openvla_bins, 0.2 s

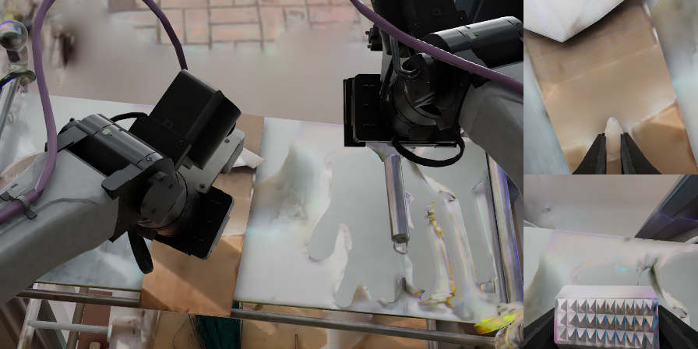R 133 -54 789, -7 12 99, 100 1 7, 60. L -75 48 776, 12 21 97, 90 39 -20, 9. Camera 714, 6 -56 -82

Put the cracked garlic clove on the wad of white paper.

128 128 128 128 128 128 114 133 88 137 155 121 96 15
